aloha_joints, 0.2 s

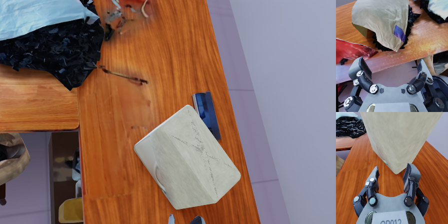R joints -149 -75 141 -88 -63 -40 -27, 143 -592 92, 96 -17 -21, -17 -99 0, 69. L joints 100 -72 -110 -118 57 -24 -62, 454 352 222, 79 -20 -58, -27 -96 -4, 126. Camera 152 -203 869, 32 -43 -84, -16 -90 40
[1.741, -1.248, -1.921, -2.067, 0.990, -0.412, -1.077, 1.00, -2.602, -1.307, 2.459, -1.533, -1.096, -0.696, -0.463, 0.55]

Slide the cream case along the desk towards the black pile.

[1.741, -1.248, -1.921, -2.067, 0.990, -0.412, -1.077, 1.00, -2.586, -1.261, 2.458, -1.480, -1.081, -0.704, -0.462, 0.54]
